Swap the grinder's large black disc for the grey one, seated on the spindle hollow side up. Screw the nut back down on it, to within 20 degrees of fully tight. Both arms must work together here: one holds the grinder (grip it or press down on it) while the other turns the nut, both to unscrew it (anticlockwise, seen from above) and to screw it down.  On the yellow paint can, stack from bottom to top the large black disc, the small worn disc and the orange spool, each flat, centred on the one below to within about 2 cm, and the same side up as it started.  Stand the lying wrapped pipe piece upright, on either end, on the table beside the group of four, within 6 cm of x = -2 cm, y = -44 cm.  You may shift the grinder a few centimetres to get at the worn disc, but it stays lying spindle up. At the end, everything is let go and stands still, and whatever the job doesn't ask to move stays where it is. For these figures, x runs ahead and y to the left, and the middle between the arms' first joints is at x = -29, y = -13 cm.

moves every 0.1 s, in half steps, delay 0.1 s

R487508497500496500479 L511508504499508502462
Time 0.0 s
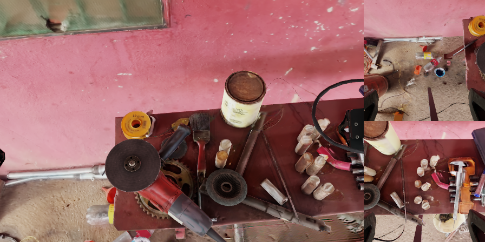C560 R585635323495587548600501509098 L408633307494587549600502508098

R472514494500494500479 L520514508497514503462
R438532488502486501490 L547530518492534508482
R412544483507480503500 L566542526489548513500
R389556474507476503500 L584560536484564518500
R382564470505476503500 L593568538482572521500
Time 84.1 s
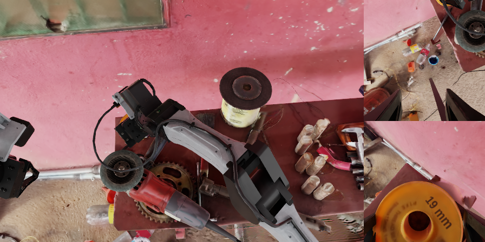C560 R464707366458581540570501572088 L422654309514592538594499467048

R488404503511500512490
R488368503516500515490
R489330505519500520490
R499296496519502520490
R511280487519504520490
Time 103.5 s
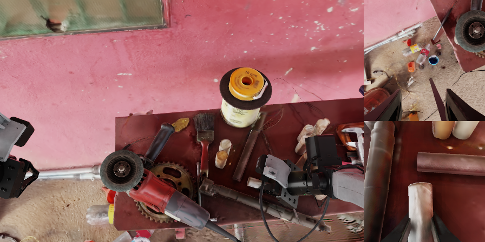C560 R549710321436575519531502595020 L422654309514591538594499467048

R492434510
R493412524508502498490
R500402527506502482490
R509404522503502467490
R524420515495502442490
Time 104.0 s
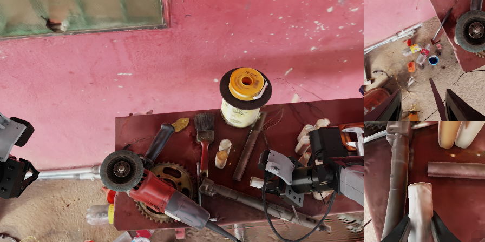C560 R549700317439578514531507595020 L422654309514591538594499467048

R540434511491502424490
R552446511489502410490
R562454512488504404490
R570470510487506400490
R578478509489506398490
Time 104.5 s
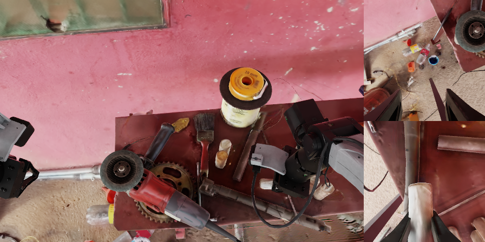C560 R555689313482598495530511595020 L422654309514591538594499467048

R582484510489506398490
R583488512491504397490
R575496515494502403490
R567500515496498411490
R550512521502496430490
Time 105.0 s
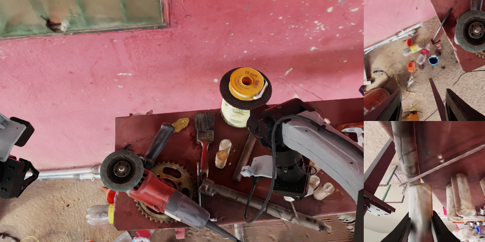C560 R568690308541587473537512592020 L422654309514591538594499467048

R534524525505494443490
R520528524509494459490
R513532520507494470490
R508530519510494479490
R508528517507492484490
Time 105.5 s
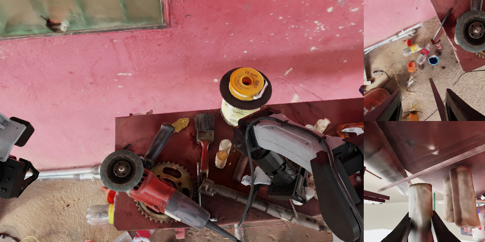C560 R573698308562572469540505592020 L422654309514591538594499467048

R507522513505492487490
R505518511506492488490
R504514509506492490490
R504510509504492491490
R506506509504492489490
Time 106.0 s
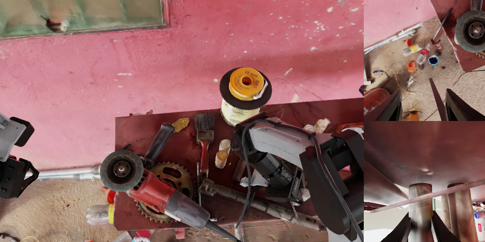C560 R573703309563571470540503592020 L422654309514591538594499467048

R506504509504492489490
R506502509504492491490
R504500509504492491490
R506498509504492491490
R506498509504492491490
